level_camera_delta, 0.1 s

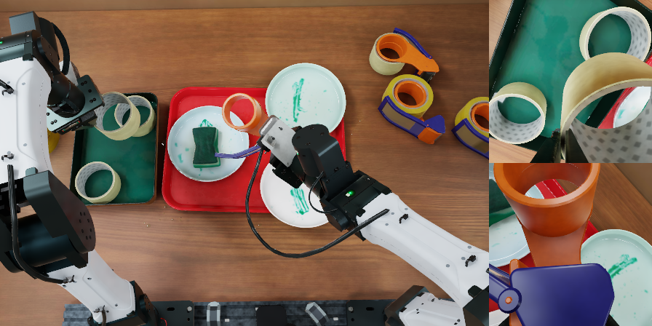R 63 745 304, -37 62 69, 63 -38 68, 40. L -308 717 338, 5 100 8, 86 -9 50, 5. Camera 890, -1 94 33, 100 2 0

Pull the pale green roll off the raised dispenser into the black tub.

R503503498500500500460 L473521499492489502495
